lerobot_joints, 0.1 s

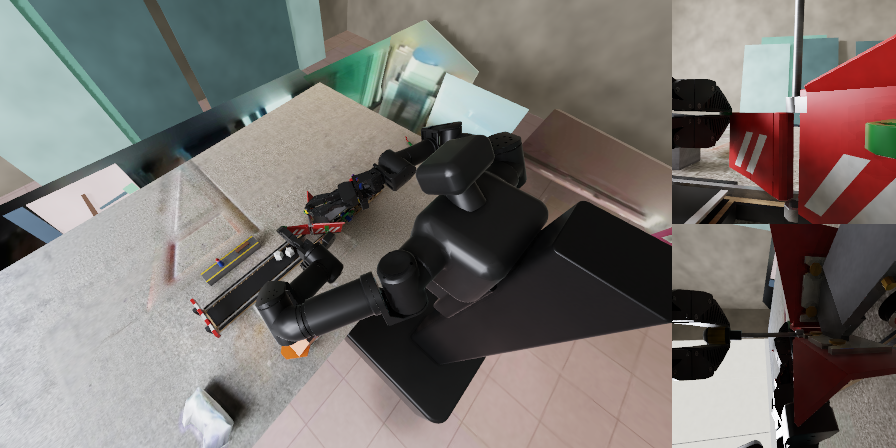R joints -55 -40 75 -122 113 -22 23, 421 154 207, 49 84 -26, -86 50 1, 21. L joints 116 119 70 -125 30 63 72, 493 261 91, 100 9 -3, -3 -2 -100, 3. Camera -38 468 996, 38 -36 -85, -70 -71 -1
{"right_j1.pos": -55.4, "right_j2.pos": -39.9, "right_j3.pos": 75.3, "right_j4.pos": -122.3, "right_j5.pos": 113.1, "right_j6.pos": -22.1, "right_j7.pos": 23.2, "right_grip.pos": 19, "left_j1.pos": 116.3, "left_j2.pos": 119.3, "left_j3.pos": 70.4, "left_j4.pos": -125.3, "left_j5.pos": 30.5, "left_j6.pos": 63.4, "left_j7.pos": 72.3, "left_grip.pos": 3}

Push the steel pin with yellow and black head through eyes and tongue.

{"right_j1.pos": -55.4, "right_j2.pos": -39.9, "right_j3.pos": 75.3, "right_j4.pos": -122.3, "right_j5.pos": 113.1, "right_j6.pos": -22.1, "right_j7.pos": 23.2, "right_grip.pos": 0, "left_j1.pos": 117.0, "left_j2.pos": 119.9, "left_j3.pos": 70.8, "left_j4.pos": -125.4, "left_j5.pos": 30.8, "left_j6.pos": 64.8, "left_j7.pos": 74.1, "left_grip.pos": 0}
